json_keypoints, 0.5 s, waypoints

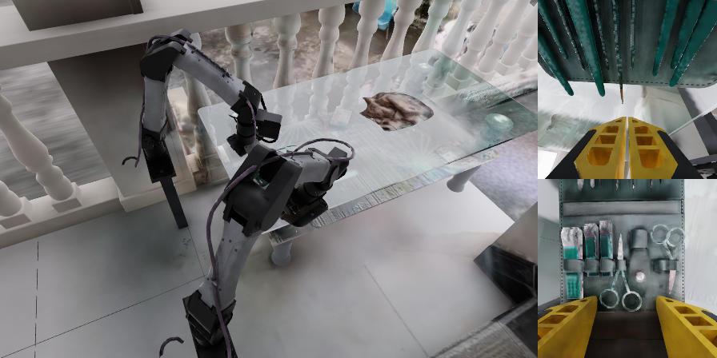R 345 -58 16, -11 43 -90, 97 25 0, 61. L 275 189 25, 1 29 -96, -96 -26 -9, 0. Camera 39 -555 791, 26 59 -76, 92 -40 0
{"right": {"points": [358.2, -109.6, 123.8, 306.1, -68.4, 16.1, 384.4, -48.3, 16.2]}, "left": {"points": [273.2, 154.4, 140.1, 265.1, 186.8, 24.4, 284.4, 192.0, 26.3]}}

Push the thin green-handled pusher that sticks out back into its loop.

{"right": {"points": [359.1, -109.2, 119.2, 306.0, -69.0, 11.7, 383.4, -49.2, 10.6]}, "left": {"points": [278.6, 158.6, 134.4, 269.5, 190.1, 18.5, 288.8, 195.0, 20.0]}}
